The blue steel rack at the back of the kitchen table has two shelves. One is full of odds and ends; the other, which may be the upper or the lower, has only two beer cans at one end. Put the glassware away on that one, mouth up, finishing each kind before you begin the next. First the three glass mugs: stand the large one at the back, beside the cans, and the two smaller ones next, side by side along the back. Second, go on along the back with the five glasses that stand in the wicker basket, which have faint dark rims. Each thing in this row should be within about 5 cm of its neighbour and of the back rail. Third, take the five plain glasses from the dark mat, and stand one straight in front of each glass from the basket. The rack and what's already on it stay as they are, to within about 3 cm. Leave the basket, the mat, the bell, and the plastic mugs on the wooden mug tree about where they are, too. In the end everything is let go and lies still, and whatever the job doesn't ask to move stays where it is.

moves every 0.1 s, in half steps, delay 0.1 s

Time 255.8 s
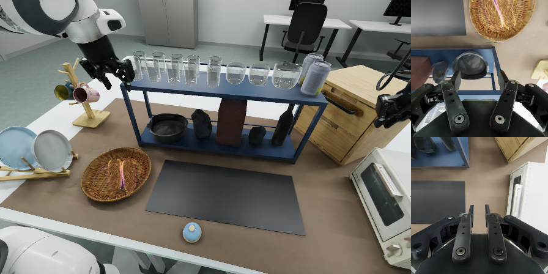C542 R623577346504597526599500485021e605539213 L435576385505597525599499485065e406542255

L482512492
L486512493
L489510494
L489510494
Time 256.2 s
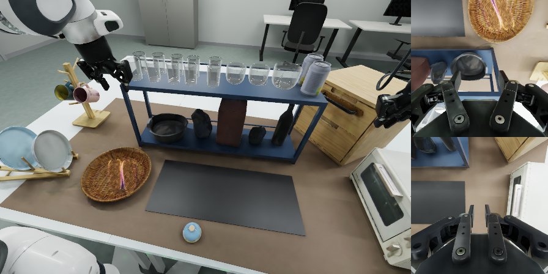C542 R623577346504597526599500485021e605539213 L434576385505597525599499486065e406542254

L489510494
L491508496
L495504497
hold
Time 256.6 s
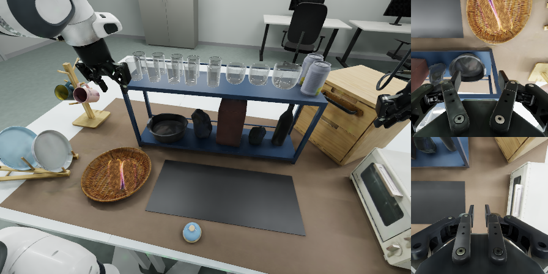C542 R623577346504597526599500485021e605539213 L432577383504597524599500486065e406542253

L501500506
L504500507
L502500510
L502500508
